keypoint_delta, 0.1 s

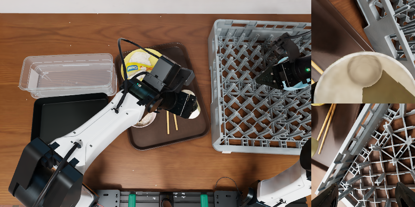R 326 585 291, -50 85 17, 79 36 50, 58. L 93 645 231, 61 78 14, 71 -47 -52, 73. Camera 789, 0 94 34, 100 0 0

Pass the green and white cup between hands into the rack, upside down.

R476506492459448503458489493 L469486497500477523566459471
